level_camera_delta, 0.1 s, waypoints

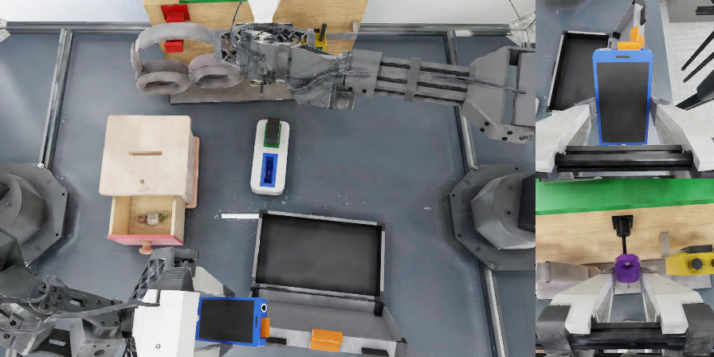R 2 596 434, 2 74 67, 100 -2 -1, 22. L -51 516 -16, 74 67 -3, -3 -1 -100, 52. Camera 792, 1 96 30, 100 -1 0

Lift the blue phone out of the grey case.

R499498504500500500485 L500500500500500500484
